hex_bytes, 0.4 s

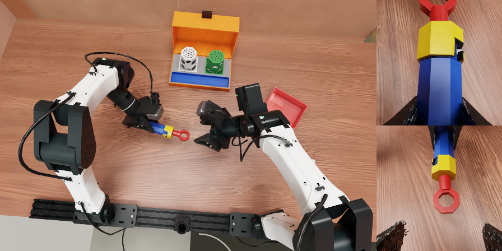R 44 666 202, -76 65 7, 29 24 92, 67. L -110 724 238, 58 71 -40, -30 -27 -91, 32. Camera 814, 1 95 32, 100 -1 0

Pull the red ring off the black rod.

8008008007F68027F74D17FE7FD7FC804803809FFF
